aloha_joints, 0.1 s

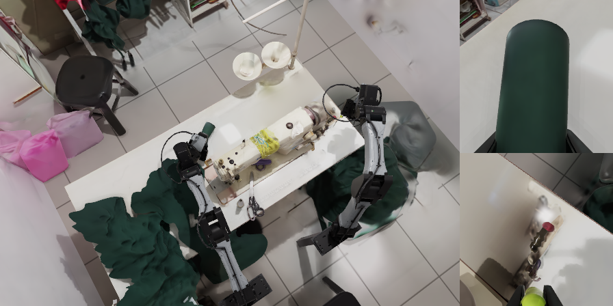R joints -37 112 114 -64 -3 18, 384 -509 215, 40 -23 -89, -77 -61 -19, 12. L joints -8 159 132 -13 38 30, 651 32 31, 52 -69 -50, -82 -58 -5, 37. Camera 153 208 1535, 24 -16 -96, -54 -84 0
[-0.142, 2.768, 2.312, -0.227, 0.658, 0.520, 0.37, -0.645, 1.960, 1.982, -1.115, -0.055, 0.306, 0.12]

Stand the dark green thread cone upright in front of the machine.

[-0.130, 2.702, 2.275, -0.221, 0.676, 0.533, 0.27, -0.715, 1.945, 1.872, -1.205, -0.140, 0.446, 0.00]
